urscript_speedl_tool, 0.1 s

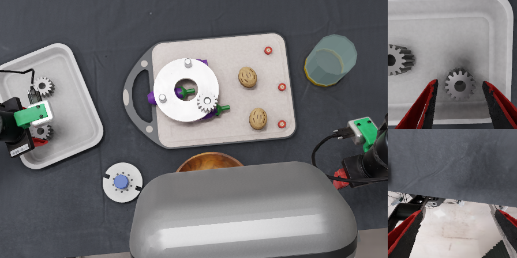R 310 883 56, 2 98 -21, 97 3 24, 91. L -326 991 170, 31 94 10, 35 -1 -94, 54. Camera 1038, 0 99 17, 100 0 0

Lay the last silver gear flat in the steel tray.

speedl(in_tool([0.000, 0.000, 0.000, 0.00, 0.00, 0.00]), a=5) # right
rq_move(0) # right
speedl(in_tool([0.261, 0.043, 0.031, -0.15, 0.01, 0.38]), a=5) # left
rq_move(104) # left
